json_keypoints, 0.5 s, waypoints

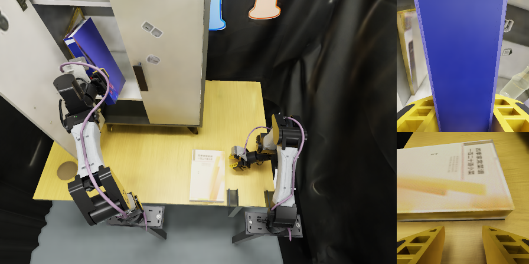R 302 -126 50, -5 84 -54, 100 1 -7, 40. L 416 403 524, 98 3 -20, 9 -96 28, 33. Camera -130 30 1160, 47 1 -88, 6 -100 2
{"right": {"points": [307.9, -226.5, 114.8, 272.1, -126.3, 51.9, 331.7, -125.5, 47.7]}, "left": {"points": [298.3, 399.5, 547.5, 418.2, 378.3, 531.1, 413.5, 428.6, 516.4]}}

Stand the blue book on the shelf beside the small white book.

{"right": {"points": [360.5, -230.0, 109.4, 325.7, -128.0, 53.0, 365.0, -125.0, 48.1]}, "left": {"points": [358.9, 392.8, 543.1, 478.0, 406.8, 554.2, 474.5, 426.0, 549.9]}}
